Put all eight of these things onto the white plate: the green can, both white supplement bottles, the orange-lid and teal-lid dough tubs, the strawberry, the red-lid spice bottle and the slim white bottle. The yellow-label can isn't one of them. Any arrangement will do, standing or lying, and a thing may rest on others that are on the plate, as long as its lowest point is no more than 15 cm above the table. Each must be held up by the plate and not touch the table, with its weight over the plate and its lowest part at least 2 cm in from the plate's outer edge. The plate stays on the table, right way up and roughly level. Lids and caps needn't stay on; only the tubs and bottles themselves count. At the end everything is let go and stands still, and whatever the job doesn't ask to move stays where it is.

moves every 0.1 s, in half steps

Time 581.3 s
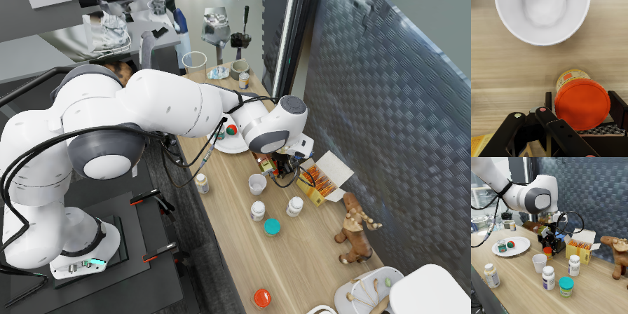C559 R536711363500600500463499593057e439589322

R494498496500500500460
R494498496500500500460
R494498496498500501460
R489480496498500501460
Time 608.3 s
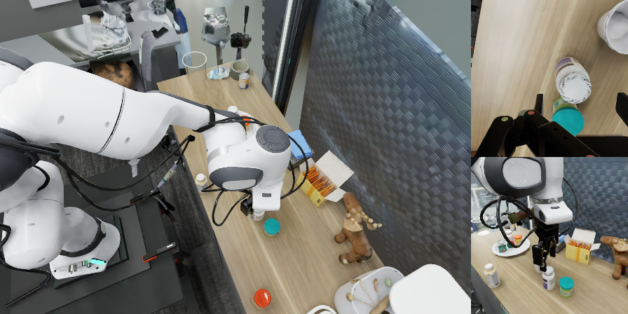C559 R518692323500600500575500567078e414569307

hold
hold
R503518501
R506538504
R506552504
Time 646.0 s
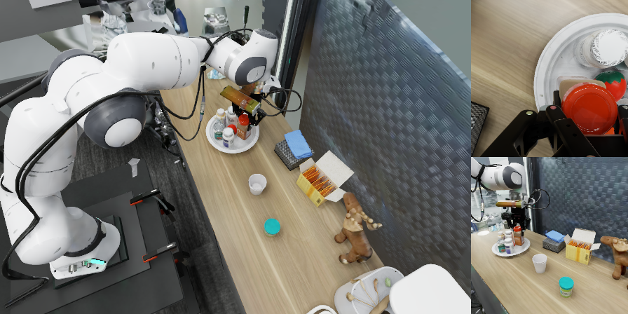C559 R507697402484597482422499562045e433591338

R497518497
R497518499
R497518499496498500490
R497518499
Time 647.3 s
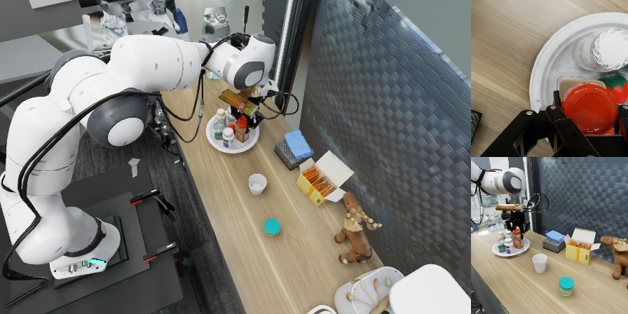C559 R505701402484597481421499562045e433592339

R505498496
R504498498
hold
hold
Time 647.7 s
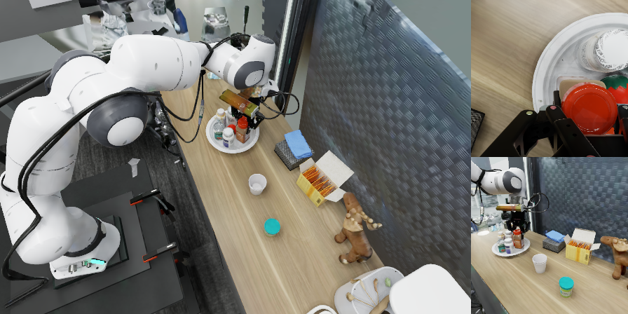C559 R506701401485597480421500562045e433592339

hold
hold
hold
hold
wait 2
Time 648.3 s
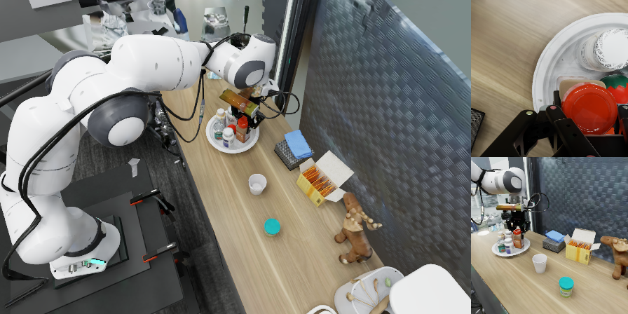C559 R506701402484597480421500562045e433593339

hold
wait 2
R502506504
R505512506
R505518506
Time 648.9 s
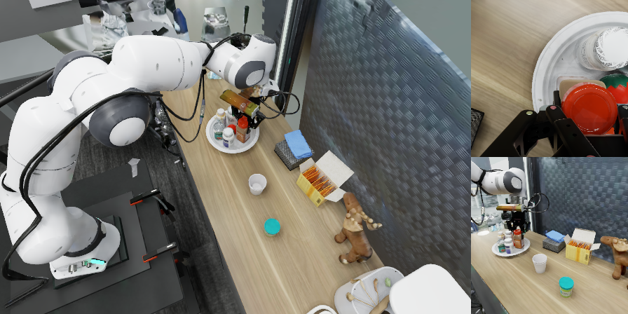C559 R506701402484597480421500562045e434593340

R504520505
R502518504500500500514
R503512503500500500514
R503506503500500500514
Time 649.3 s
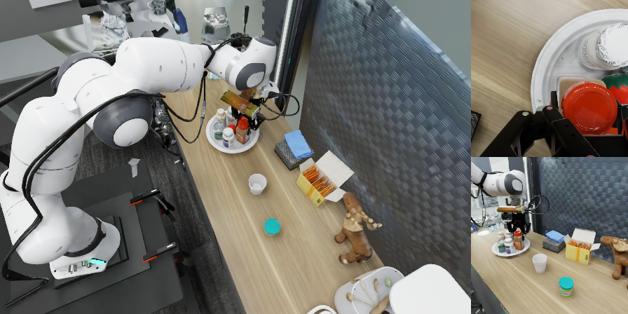C559 R506703402484596479421500562055e435595340

R503504501500500500508
R497480499
R493456494499500503500
R495418494
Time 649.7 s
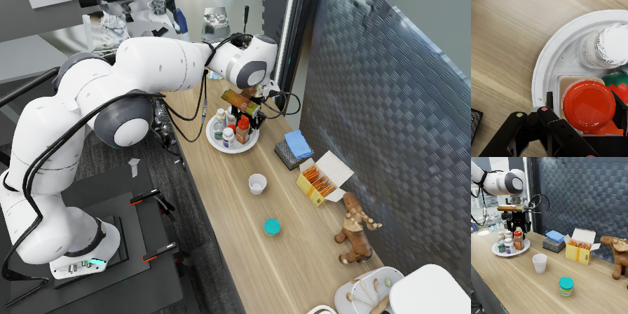C559 R507701402483596478421500562059e434594340

R494384492
R497384484502502499500
R498396477504502498500
R502426462505506497500
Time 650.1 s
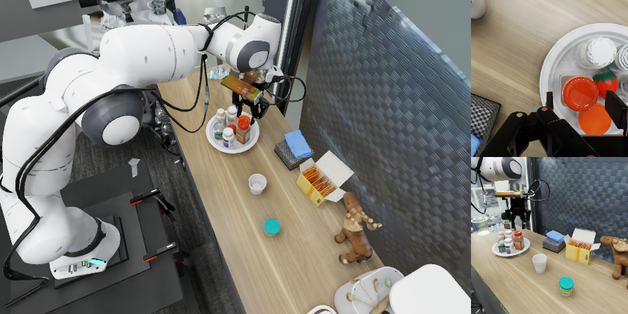C559 R508685401484596478422501563059e432590338

R506450447506508499500
R509476423508514498500
R506492407508518498500
R498500415511518499500
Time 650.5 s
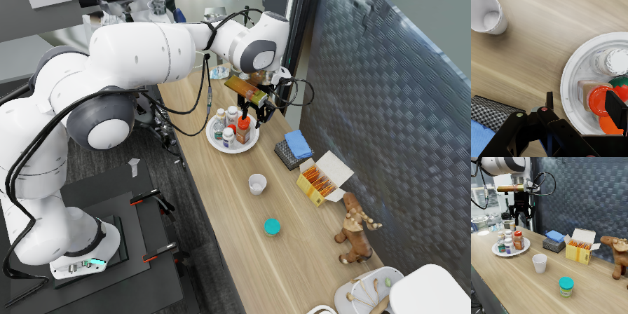C559 R512680391484597479426503568059e430586333

R497508418514520496500
R498516419515524493500
R499520417516526491500
R497522413516528491525
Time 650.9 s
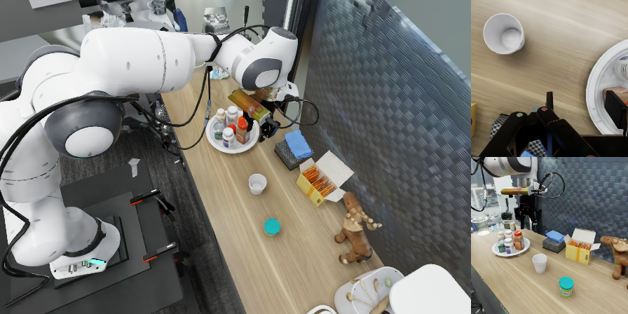C559 R516681378485597483434503575060e429582327

R496522409516530491525
R496520409516532491523
R496520409515532489513
R497520411515534489500
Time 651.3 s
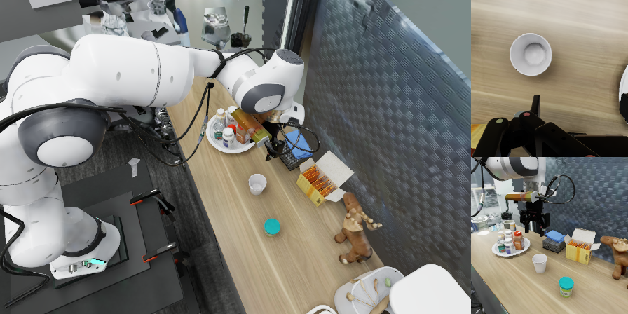C559 R519684364487598488447503585084e426578321

R496520414515532489500
R496520414514532487500
R497520413514532487500
R496520414514532487500
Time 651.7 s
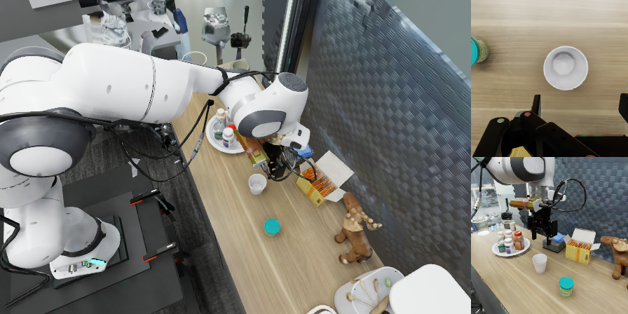C559 R522688350490599493460503592083e425575316

R497520413512532488500
R497520413511530486500
R499520417511530486500
R499522417511528486500
